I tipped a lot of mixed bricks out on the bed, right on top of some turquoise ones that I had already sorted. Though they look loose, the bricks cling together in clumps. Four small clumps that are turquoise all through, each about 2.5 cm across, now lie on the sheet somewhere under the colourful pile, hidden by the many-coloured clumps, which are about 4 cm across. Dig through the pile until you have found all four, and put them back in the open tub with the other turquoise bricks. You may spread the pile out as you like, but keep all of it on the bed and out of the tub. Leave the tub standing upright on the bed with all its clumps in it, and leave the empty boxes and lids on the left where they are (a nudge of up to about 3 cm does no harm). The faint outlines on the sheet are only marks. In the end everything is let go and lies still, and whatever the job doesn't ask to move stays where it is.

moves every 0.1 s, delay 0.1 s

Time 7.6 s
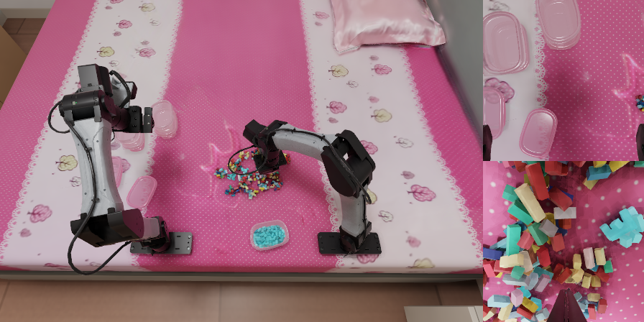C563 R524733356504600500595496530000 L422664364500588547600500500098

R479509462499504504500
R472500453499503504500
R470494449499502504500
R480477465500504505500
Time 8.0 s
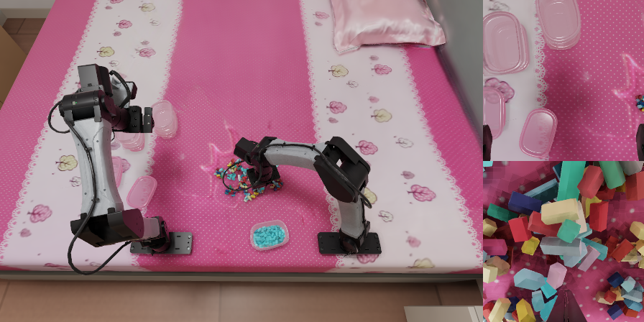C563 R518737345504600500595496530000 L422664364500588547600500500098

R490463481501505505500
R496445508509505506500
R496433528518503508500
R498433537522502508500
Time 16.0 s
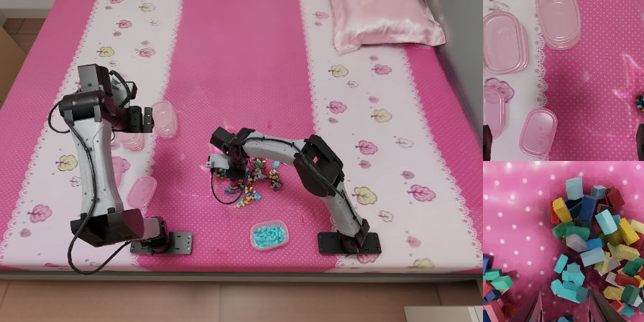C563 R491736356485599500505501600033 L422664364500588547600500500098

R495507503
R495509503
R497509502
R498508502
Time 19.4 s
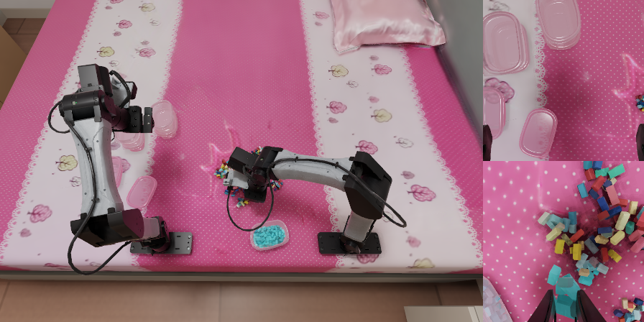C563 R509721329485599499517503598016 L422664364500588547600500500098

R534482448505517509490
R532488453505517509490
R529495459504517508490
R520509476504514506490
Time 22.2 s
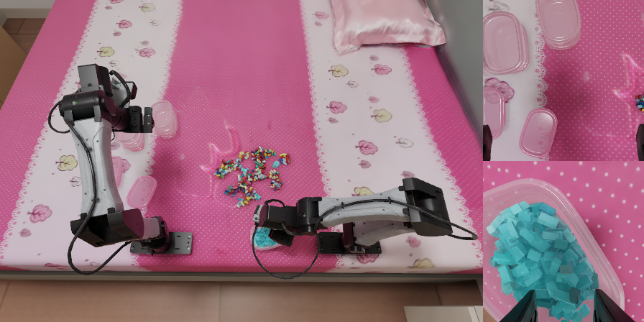C563 R526727303477597509537500593040 L422664364500588547600500500098

R499486502500503499500
R498471504499506498500
R490466522498510497500
R483467539498512496500
R481484560497514492500
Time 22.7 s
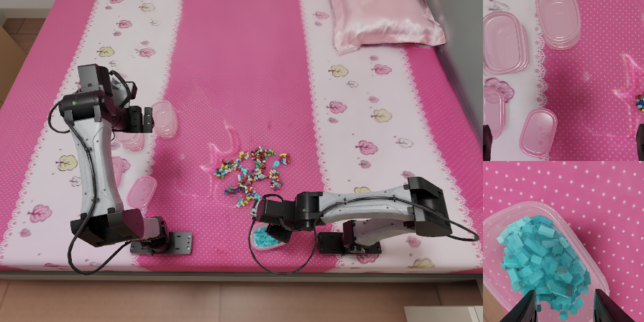C563 R522718310477597512546500589040 L422664364500588547600500500098

R479498567495513490500
R476503571493511491500
R472502571493510493500
R469500570492510494500
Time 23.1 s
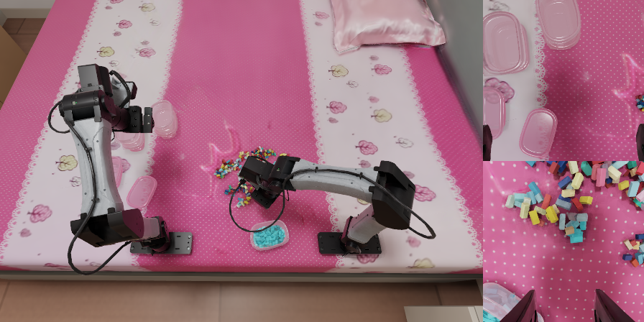C563 R516718332488598513562498579040 L422664364500588547600500500098

R469500570492510494500
R475511560491509494500
R481522550491508494500
R493534525492504494500
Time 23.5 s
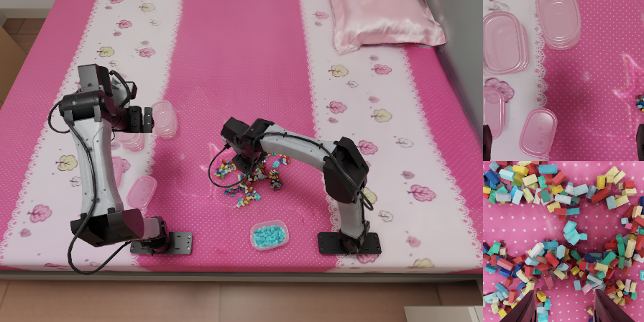C563 R503718359491599512573498568040 L422664364500588547600500500098

R498541508493501495500
R502534496494499497500
R500528495495498499500
R498525497496498500500
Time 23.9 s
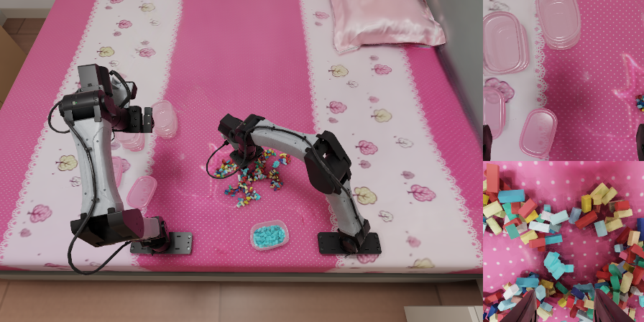C563 R503727364497600508575497566040 L422664364500588547600500500098

R498524497496498500500
R499525496496498499500
R499526495496498499500
R499526495496498499500
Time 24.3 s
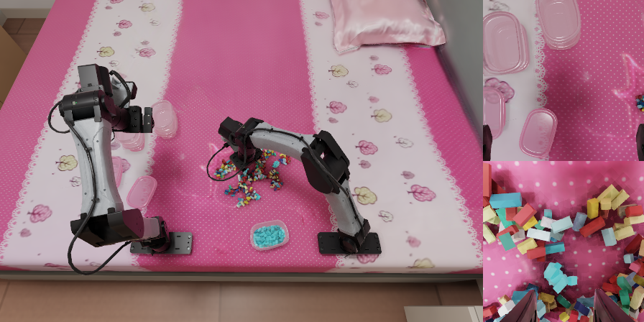C563 R503732364496600508575498566040 L422664364500588547600500500098

R500526496496498499500
R500521496496498499500
R500516495496498499500
R500512495497498499500
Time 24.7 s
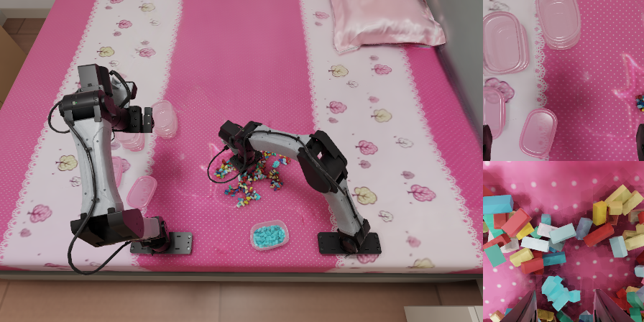C563 R502736365496600508575498566040 L422664364500588547600500500098

R501511494496498499500
R502511496498482501500
R502511498500466502500
R502509500501453504500
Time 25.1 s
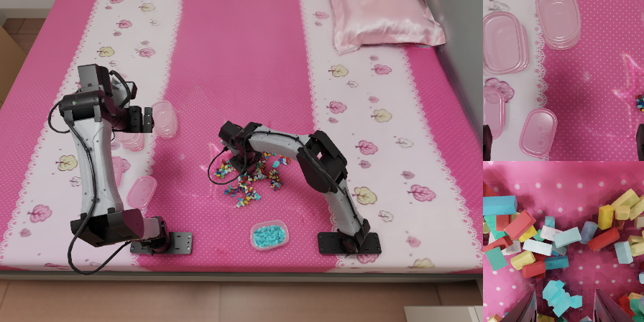C563 R503738364495600507570498571040 L422664364500588547600500500098

R499501505502447507500
R497497504502460507500
R498497502502474504500
R499497500501486502500
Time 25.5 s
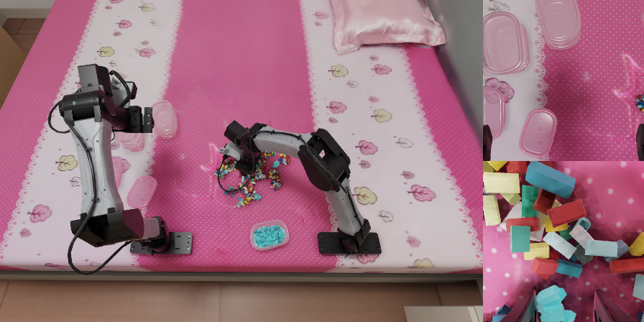C563 R503740365488599504536501593040 L422664364500588547600500500098

R500497500501492501500
R501497500500496501500
R501497500
R501497500
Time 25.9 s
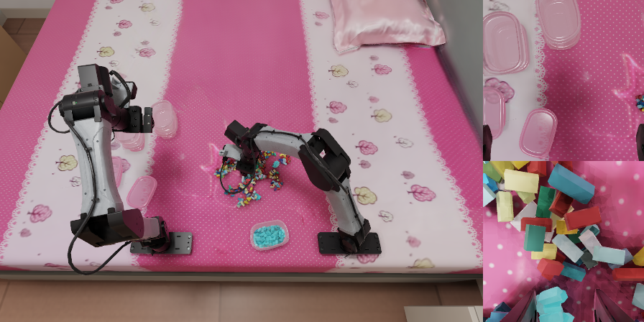C563 R502740366486599503528500596040 L422664364500588547600500500098

R501497500
R501497500
R501497500
R500497499
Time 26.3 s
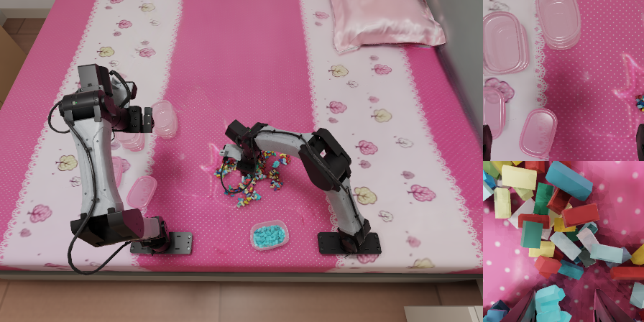C563 R503740366486599503527501596040 L422664364500588547600500500098

R499497499
R499498499
R499498499
hold
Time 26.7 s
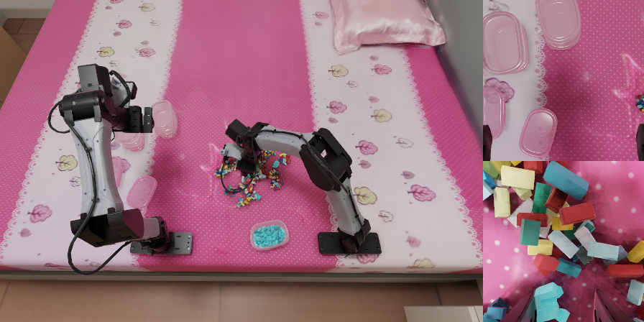C563 R503739366486599504528500596040 L422664364500588547600500500098

hold
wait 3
R499500500500500500461
R499500500500500500461
R499500500500500500483
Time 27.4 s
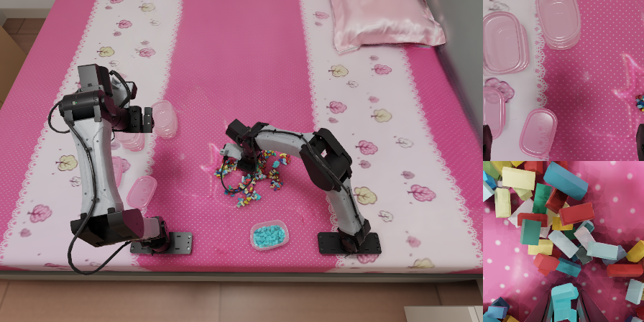C563 R503739366486599504528500596018 L422664364500588547600500500098

R499501500500500500483
R499501500500500500483
R499488500500501501490
R500474501500502501490
R500453495501504502490
R499436491502506503490
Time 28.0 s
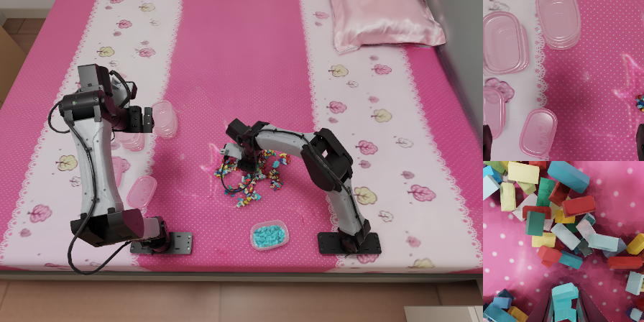C563 R503736365487599503528501596018 L422664364500588547600500500098

R505443468502509504490
R509459446501511503490
R516483425499513501490
R518498421499516500490
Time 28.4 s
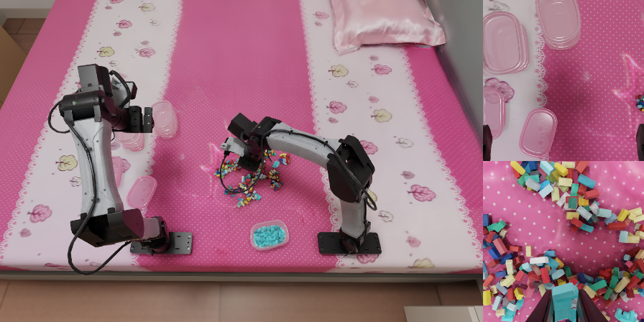C563 R504718354480598507535500594018 L422664364500588547600500500098

R517502425501519500490
R514499431503521502490
R511496433505522504490
R512497434505523504490
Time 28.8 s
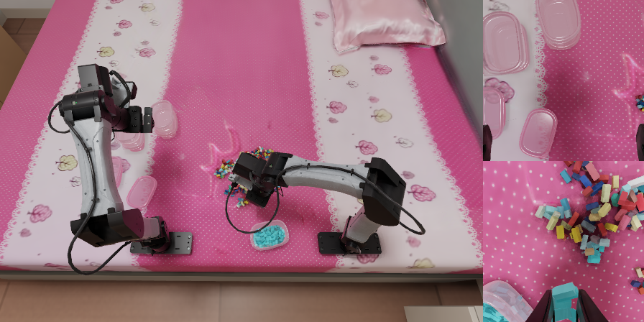C563 R511717325482598506544502590018 L422664364500588547600500500098

R512502441505523503490
R512507448505523503490
R509519469505520501490
R506528487505516501490
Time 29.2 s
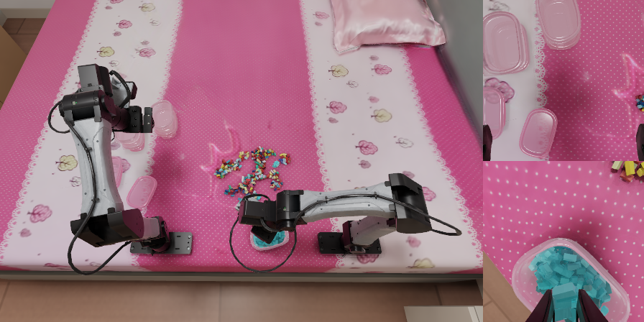C563 R515717301481598510555502583018 L422664364500588547600500500098

R500527502504512502490
R497524507505508502490
R493519507504505502490
R494518507504503501490
